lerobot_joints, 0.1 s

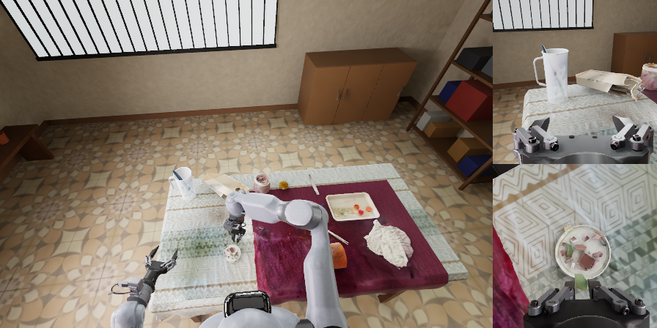R joints -133 -87 79 71 38 13 -65, 480 35 50, -16 9 -98, 48 88 0, 18. L joints 101 -63 -72 -135 -40 35 21, 413 334 198, 92 -24 -30, -25 -97 2, 90. Camera -44 1 1193, 68 -4 -73, -9 -100 -2
{"right_j1.pos": -132.9, "right_j2.pos": -86.7, "right_j3.pos": 78.8, "right_j4.pos": 71.4, "right_j5.pos": 37.7, "right_j6.pos": 12.9, "right_j7.pos": -64.9, "right_grip.pos": 20, "left_j1.pos": 100.7, "left_j2.pos": -62.7, "left_j3.pos": -72.5, "left_j4.pos": -135.2, "left_j5.pos": -40.1, "left_j6.pos": 35.0, "left_j7.pos": 21.0, "left_grip.pos": 100}

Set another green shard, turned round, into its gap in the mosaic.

{"right_j1.pos": -133.8, "right_j2.pos": -89.3, "right_j3.pos": 80.4, "right_j4.pos": 71.0, "right_j5.pos": 32.7, "right_j6.pos": 20.7, "right_j7.pos": -65.0, "right_grip.pos": 17, "left_j1.pos": 100.7, "left_j2.pos": -62.7, "left_j3.pos": -72.5, "left_j4.pos": -135.2, "left_j5.pos": -40.1, "left_j6.pos": 35.0, "left_j7.pos": 21.0, "left_grip.pos": 100}
